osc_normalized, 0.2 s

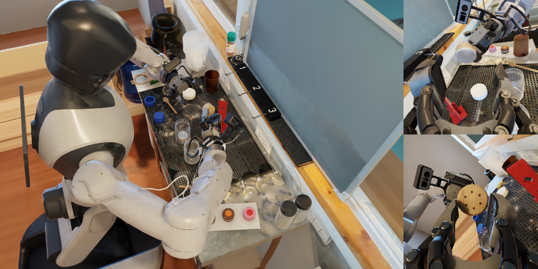R 410 -29 218, 29 95 12, 61 -9 -78, 39. L 375 59 233, 28 -96 8, -91 -29 -28, 65. Camera 106 -749 1082, 22 58 -78, 93 -36 0

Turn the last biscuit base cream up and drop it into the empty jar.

[-0.030, 0.025, 0.022, 0.056, 0.033, -0.011, 1.00, -0.011, 0.002, 0.012, -0.049, -0.037, -0.013, -0.09]
